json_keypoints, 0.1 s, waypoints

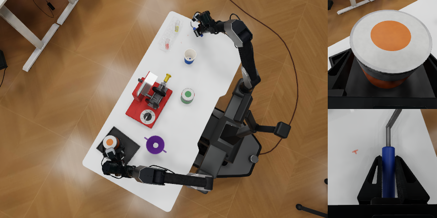R 464 -531 33, 55 -22 -81, -37 -93 0, 17. L 579 392 49, 72 -60 -34, -64 -77 1, 94. Camera 254 331 1357, 11 -20 -97, -89 -46 -1
{"right": {"points": [398.4, -504.9, 130.4, 470.6, -513.6, 33.2, 457.1, -548.0, 33.3]}, "left": {"points": [493.2, 464.5, 90.5, 542.8, 348.3, 49.6, 616.0, 435.8, 48.8]}}

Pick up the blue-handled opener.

{"right": {"points": [357.6, -411.1, 197.7, 430.3, -428.1, 103.2, 423.2, -446.8, 103.2]}, "left": {"points": [492.3, 464.8, 91.5, 542.2, 348.5, 50.6, 615.5, 436.7, 49.9]}}
